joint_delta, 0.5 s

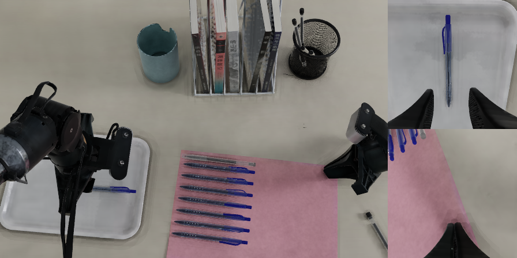R joints -18 119 -54 49 62 -110, 288 -240 14, -5 70 -72, 80 -40 -45, 0. L joints -22 93 -53 -1 54 75, 251 197 86, 0 1 -100, -100 9 1, 33. Camera 3 -4 853, 40 2 -92, 1 -100 -2

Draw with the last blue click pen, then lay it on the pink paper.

R502499501492487504500 L515579569493347526486
